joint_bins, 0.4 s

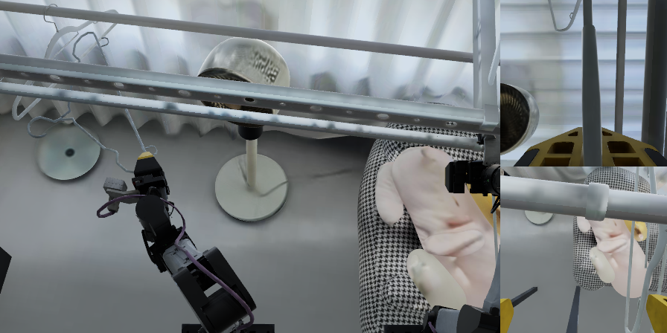R joints -13 77 97 -83 -6 -12, 274 -277 318, 48 0 -88, 1 -100 1, 94. L joints 36 83 26 55 23 -90, 362 410 214, 98 22 -2, 2 2 100, 6. Camera -248 179 1445, 43 0 -90, 1 -100 0

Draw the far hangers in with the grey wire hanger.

128 128 128 128 128 128 255 139 120 125 127 100 128 0
